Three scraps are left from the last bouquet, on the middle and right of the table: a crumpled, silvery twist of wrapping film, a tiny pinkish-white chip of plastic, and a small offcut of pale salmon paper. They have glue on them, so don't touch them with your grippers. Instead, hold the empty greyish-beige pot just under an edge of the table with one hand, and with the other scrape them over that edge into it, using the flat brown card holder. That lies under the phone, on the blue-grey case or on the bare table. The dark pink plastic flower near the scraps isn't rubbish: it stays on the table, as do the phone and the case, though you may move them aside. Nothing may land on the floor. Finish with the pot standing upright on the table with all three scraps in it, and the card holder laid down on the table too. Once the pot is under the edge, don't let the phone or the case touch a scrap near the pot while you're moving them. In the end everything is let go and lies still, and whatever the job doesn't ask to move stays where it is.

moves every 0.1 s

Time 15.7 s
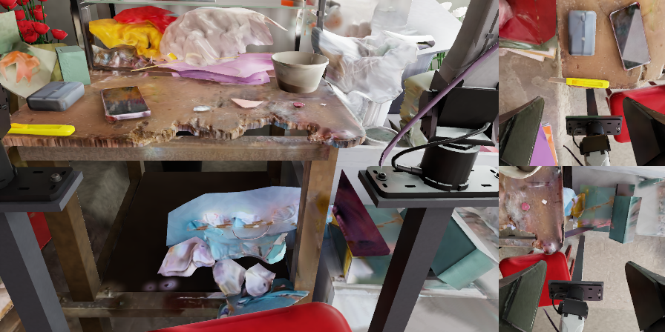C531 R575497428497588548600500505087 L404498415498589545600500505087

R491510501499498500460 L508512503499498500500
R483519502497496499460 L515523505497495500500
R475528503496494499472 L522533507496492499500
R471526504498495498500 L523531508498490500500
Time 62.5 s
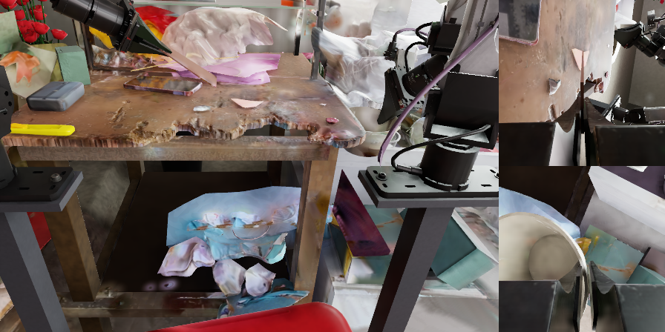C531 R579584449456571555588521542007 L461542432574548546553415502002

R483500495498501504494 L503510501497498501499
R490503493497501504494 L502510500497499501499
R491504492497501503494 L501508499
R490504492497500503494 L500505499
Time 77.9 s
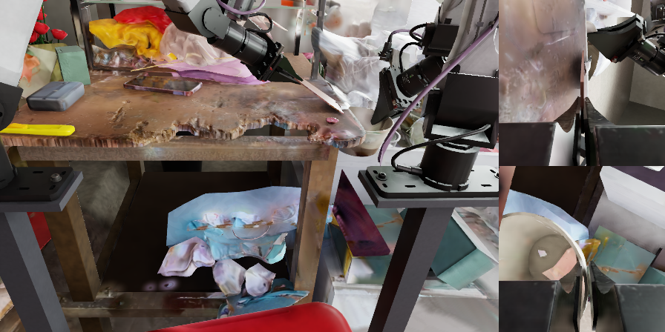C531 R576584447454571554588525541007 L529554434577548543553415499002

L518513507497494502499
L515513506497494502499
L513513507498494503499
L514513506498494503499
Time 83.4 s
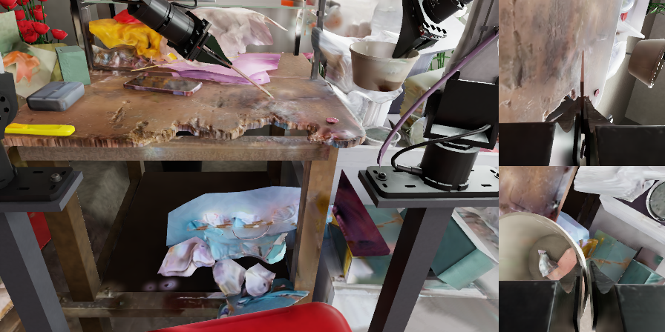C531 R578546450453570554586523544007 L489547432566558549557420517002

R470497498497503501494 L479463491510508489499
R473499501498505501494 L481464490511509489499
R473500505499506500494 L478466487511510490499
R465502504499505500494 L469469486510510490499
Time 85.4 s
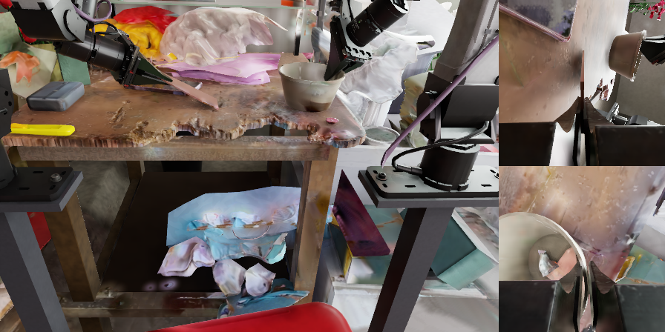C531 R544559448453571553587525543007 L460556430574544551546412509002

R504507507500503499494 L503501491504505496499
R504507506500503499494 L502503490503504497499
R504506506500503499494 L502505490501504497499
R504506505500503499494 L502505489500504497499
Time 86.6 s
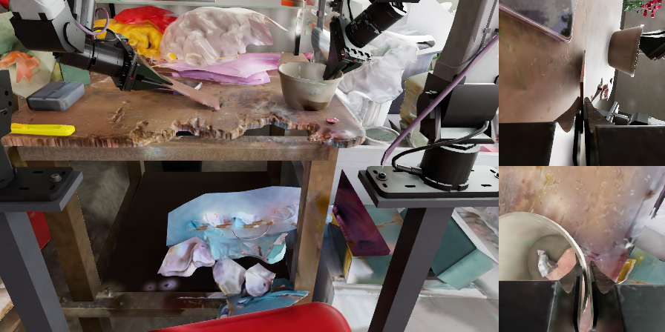C531 R544559450454570554587526541007 L460558430576539552543410505002

R503504500 L502500493500503500499
R502504500 L502500494
R502504500 L501500496
R502504500 L501500498
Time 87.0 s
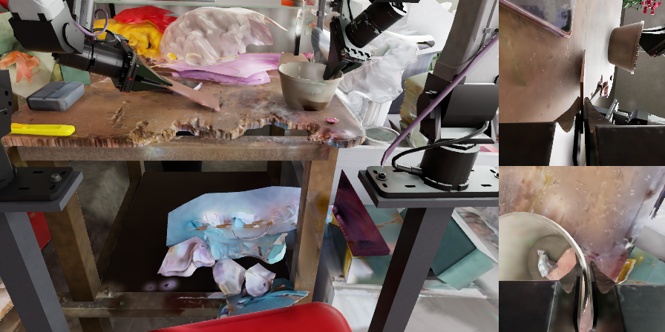C531 R544559450454570554587526541007 L461558428577539550543410505002

R503504500 L500500499
R503504500
R503504500
R503504500
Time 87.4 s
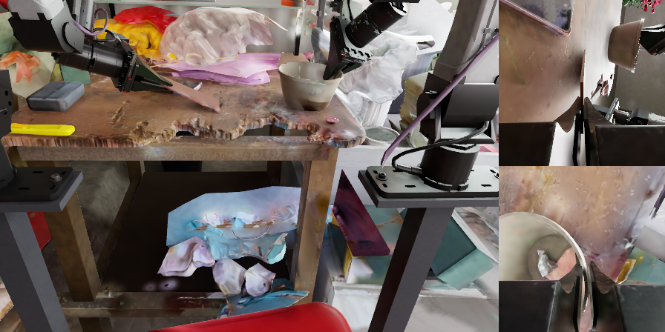C531 R544559450454570554587526541007 L461558428577539550543410504002

R503504500
R503504500499500498514 L500500500500500500514
R502504500499500498510 L500500500500500500511
R502503499499500498508 L500498502500499499508
R500497498 L501490510504499498500
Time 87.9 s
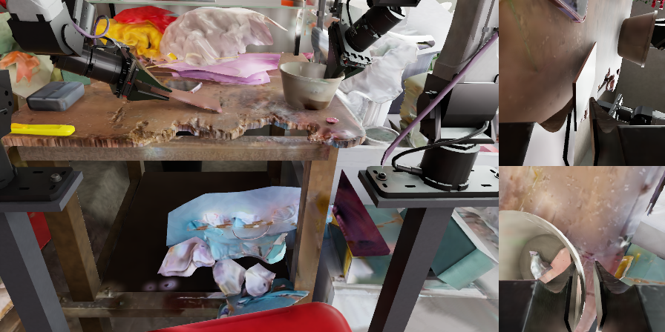C531 R545562450456572554589524539017 L460561425577543547545411508013

R499494498 L501488512505498498500
R498494498 L502488512505498498500
R498494498501499501511 L501488512505498498517
R499494499501499501511 L501489512504498498517
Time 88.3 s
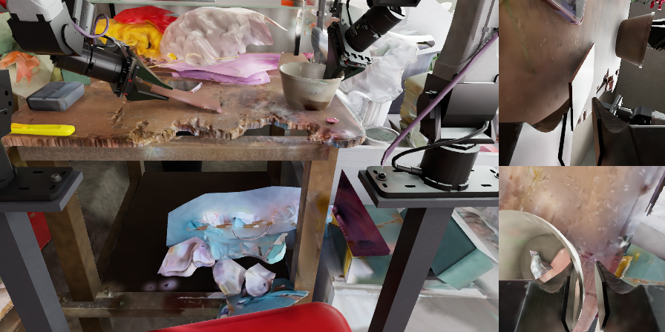C531 R545562450456572554589524540024 L460560425577542548544411507024

R499494498501499501508 L501490510504499498511
R498495498 L501492508503499499500
R498497498 L500496505
R498500498 L500499502
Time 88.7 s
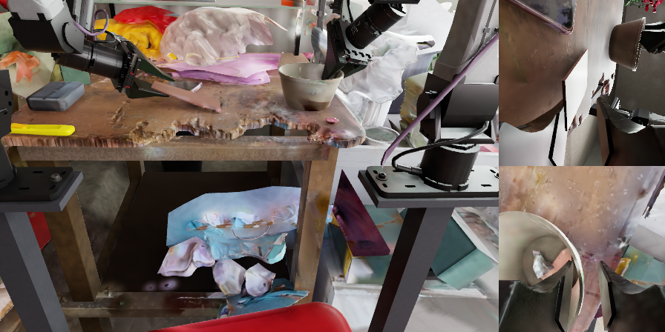C531 R545560450456571555588523541028 L461558428577540549543410505030

R498501497499499501509 L500500501500500500519
R498501498499499501509 L500500500500500500519
R498501498499499501505 L500500500500500500512
R498501499
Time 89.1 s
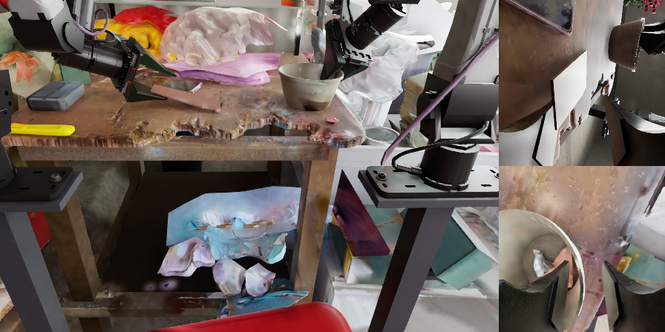C531 R545561450456571555588523541036 L461558428577540550543410505049

hold
hold
L499501499499500500516
L500501499499500500516
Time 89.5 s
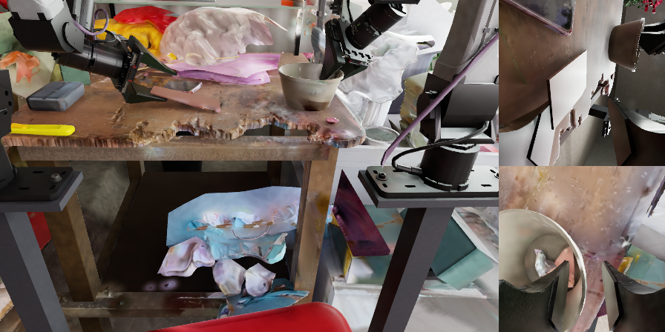C531 R545560450455571554588524541036 L461558428577540550543410505059

L500501499500500500510
hold
hold
hold
R504491497 L489499498
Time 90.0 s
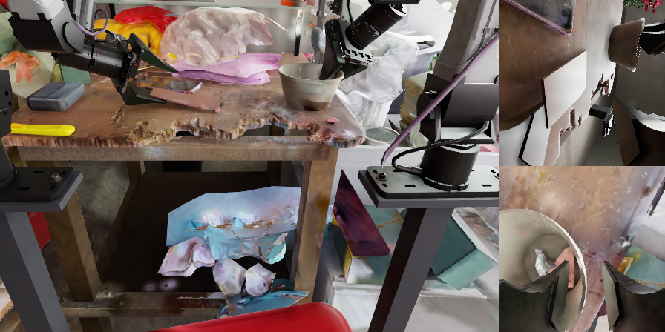C531 R545561450455571554588524541036 L461558428577540550543410505064

R507481493 L477497497
R510469489 L468495495
R514457489 L465493490499503500500
R518448490 L471480487500506500500
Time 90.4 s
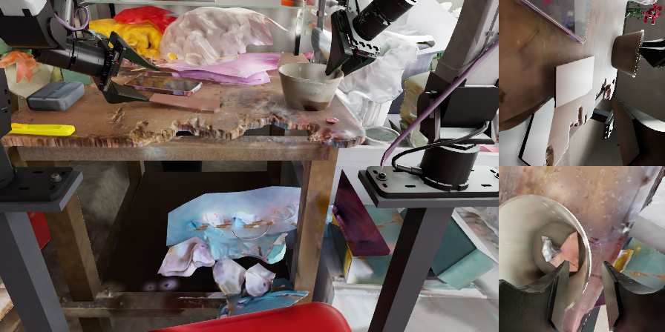C531 R547554446455572553588524541036 L450557429574540554544410508064

R521445488 L476470486500507499500
R523446485 L483454485499508499500
R523449481 L487445483497507498500
R519458481 L492450481495507497500
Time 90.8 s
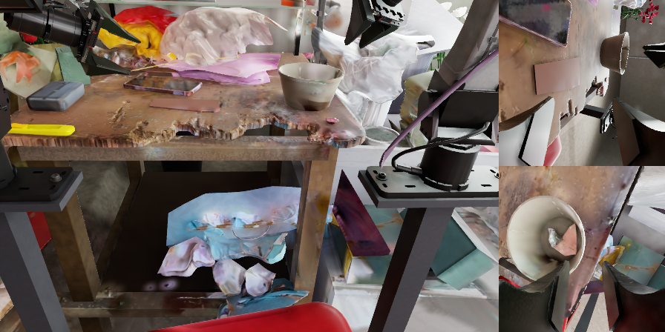C531 R555537444456570556588523541036 L442542431573539556546411502064

R515466482 L495461478493506497500
R508480486 L500482477491506496500
R503488491 L503495479492505496500
R500492494 L504499482494505496500
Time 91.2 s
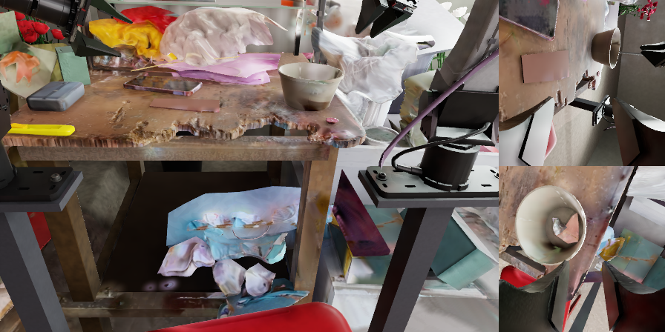C531 R557533440455572553588525541036 L440535429575541553545411505064

R501490498 L504497486496504497500
R501489501 L503496488498504497500
R502489502 L503495490499504497500
R502490502503501500500 L502495492500503498500
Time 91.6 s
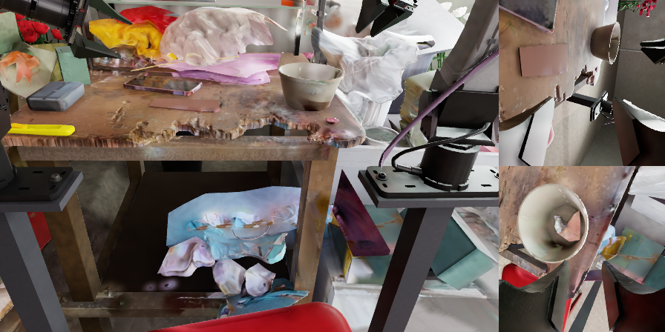C531 R557532440455572553588525541036 L441535427576541550544410506064

R502493501 L502496495
R501496501 L501497497
hold
hold
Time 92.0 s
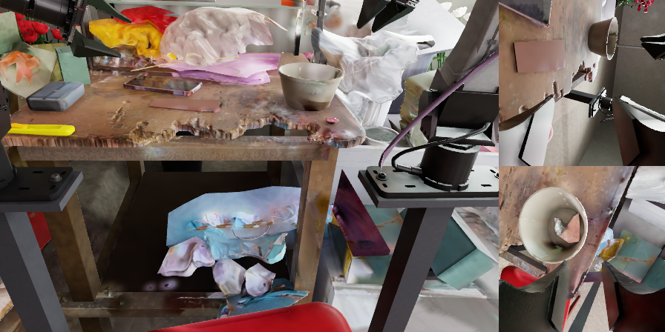C531 R558530440455571554588524542036 L441535425578540549543410505064

hold
hold
hold
hold
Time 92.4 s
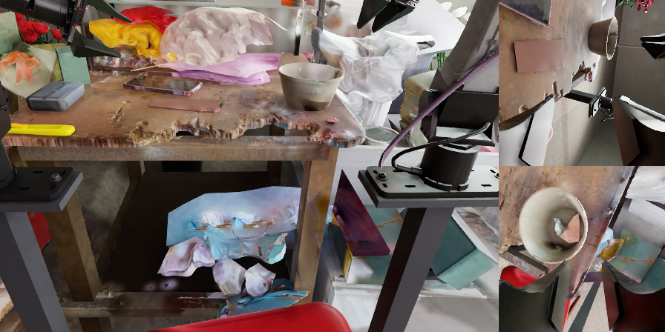C531 R558530440455571554588524542036 L441535425578540549543410505064

hold
hold
hold
hold
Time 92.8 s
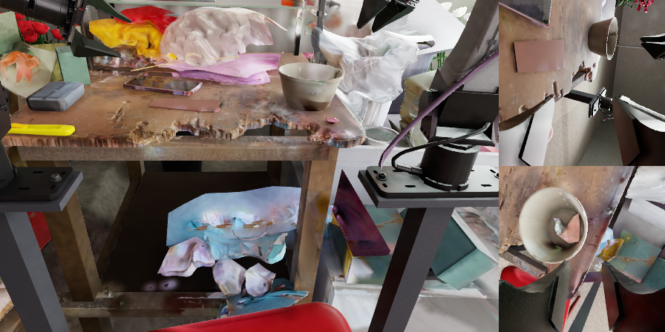C531 R558530440455571554588524542036 L441534425578540549543410505064

hold
hold
hold
hold
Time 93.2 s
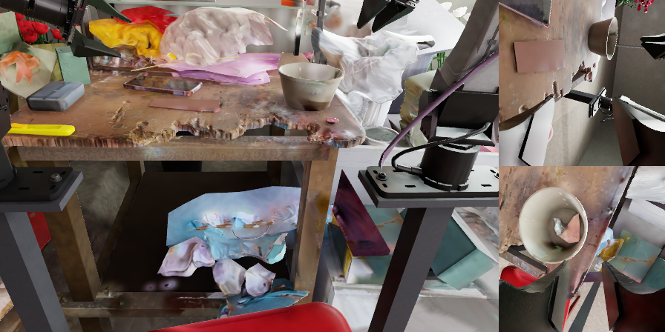C531 R558530440455571554588524542036 L441534425578540549543410505064

done
